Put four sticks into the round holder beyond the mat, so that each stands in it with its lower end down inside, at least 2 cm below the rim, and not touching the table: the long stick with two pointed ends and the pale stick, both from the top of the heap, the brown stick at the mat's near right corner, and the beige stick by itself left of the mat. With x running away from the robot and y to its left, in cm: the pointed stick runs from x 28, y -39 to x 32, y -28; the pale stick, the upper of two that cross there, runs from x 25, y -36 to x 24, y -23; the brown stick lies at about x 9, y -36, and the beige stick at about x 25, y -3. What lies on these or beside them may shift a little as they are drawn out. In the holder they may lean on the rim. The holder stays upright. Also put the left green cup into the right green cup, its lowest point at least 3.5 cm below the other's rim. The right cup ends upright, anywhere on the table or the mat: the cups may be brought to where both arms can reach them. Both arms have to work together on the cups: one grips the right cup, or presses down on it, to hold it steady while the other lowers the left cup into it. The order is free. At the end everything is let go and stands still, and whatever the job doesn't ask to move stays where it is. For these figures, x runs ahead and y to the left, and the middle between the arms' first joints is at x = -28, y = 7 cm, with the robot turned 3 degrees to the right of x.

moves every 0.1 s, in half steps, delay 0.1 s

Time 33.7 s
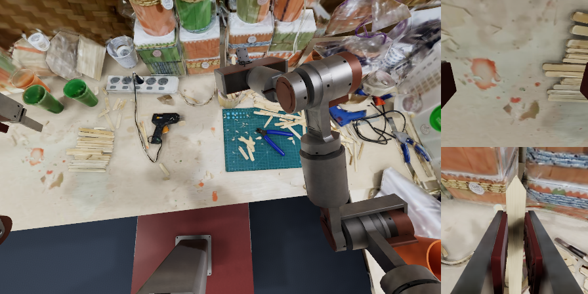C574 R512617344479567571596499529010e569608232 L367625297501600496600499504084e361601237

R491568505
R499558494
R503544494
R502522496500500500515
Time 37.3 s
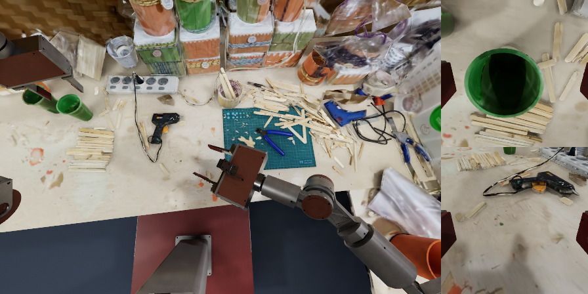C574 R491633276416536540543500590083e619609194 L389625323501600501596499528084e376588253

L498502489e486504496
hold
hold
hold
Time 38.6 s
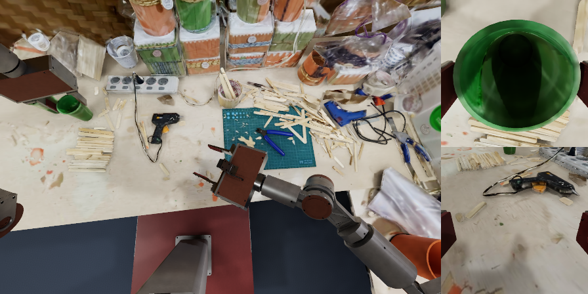C574 R491633276416536540543500590083e619609194 L388634319501600500596499527074e373594248

L500500500500500500490
L500500500500500500490
L500500500500500500495
L500500500500500500495
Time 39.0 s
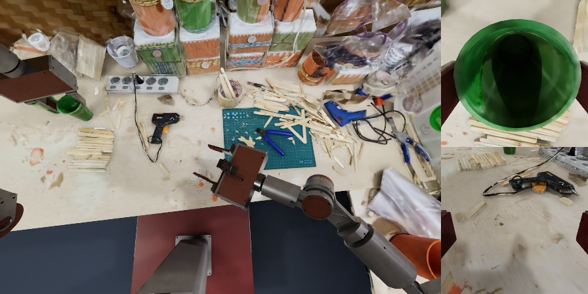C574 R491633276416536540543500590083e619609194 L388634319501600500596499527071e373594248

L500500500500500500495
L500500500500500500505
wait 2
L510462497
L517422493
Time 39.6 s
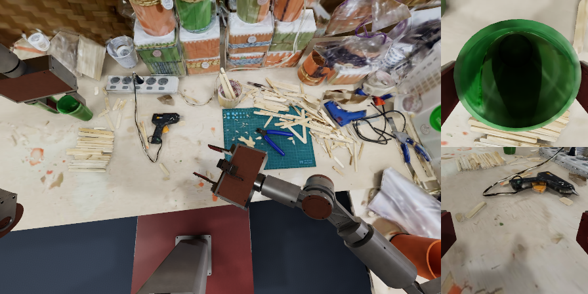C574 R491633276416536540543500590083e619609194 L388632319500600499596500527071e374593248

L555420483502498499500
L586440469502496499500
L605468463500496500500e555498499
L616494457500494500500e550504490
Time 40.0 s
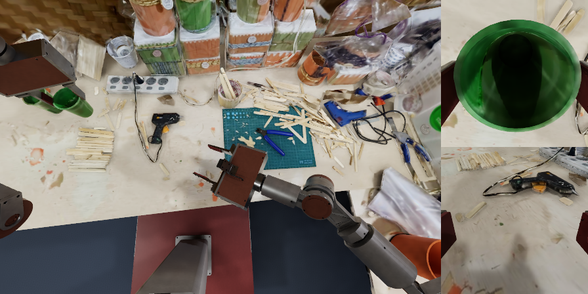C574 R491633276416536540543500590083e619609194 L401618315501600501595499530071e383590251

L615502455
L613502456500496500500
L618502456
L616502457499496498500e544494493
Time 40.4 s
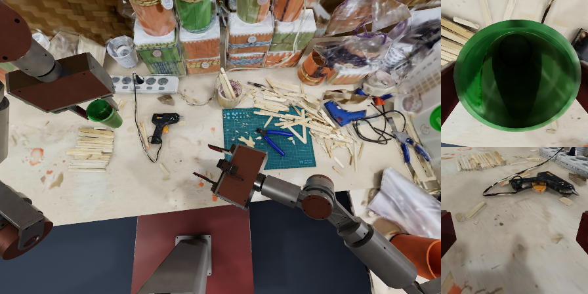C574 R491633276416536540543500590083e619609194 L426618305501600501594499534071e396591248

L617502454499494498500e537490497
L613502456500496500500
L614502458
L618502456500496500500e512468530
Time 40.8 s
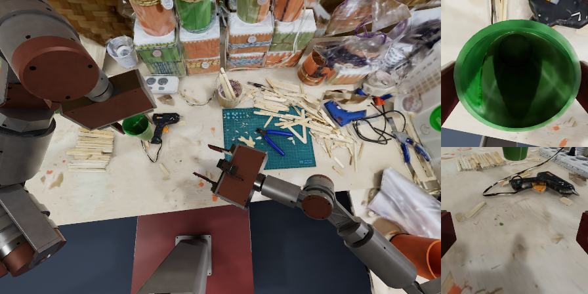C574 R491633276416536540543500590083e619609194 L451619295501600500592499538071e406589246

L595522461e501472530
L577538470500500500500
L549554481
L528566489e493508495
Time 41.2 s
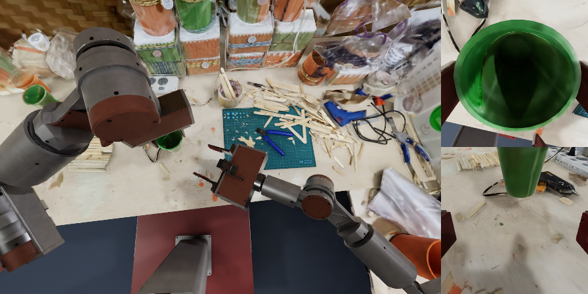C574 R491633276416536540543500590083e619609194 L470624288501600500592499540071e409585249

L512552493e485506502
L503532498
L500516500500500500514
L499506498500500500514
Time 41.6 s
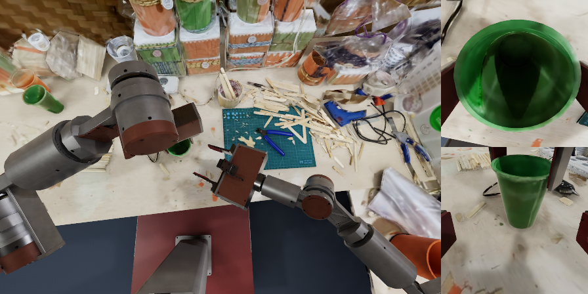C574 R491633276416536540543500590083e619609194 L473633287501600500592499540074e408587249

L500500500500500500506
hold
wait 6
L495460503
L489418504
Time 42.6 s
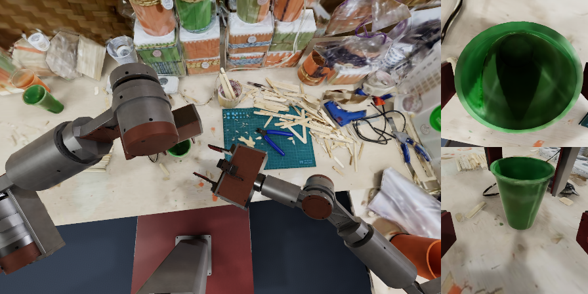C574 R491633276416536540543500590083e619609194 L472633287501600500592499540083e407587249

L445436520
L402468538501504502500
L378490545e399502533
L378498545500504500500e391500528
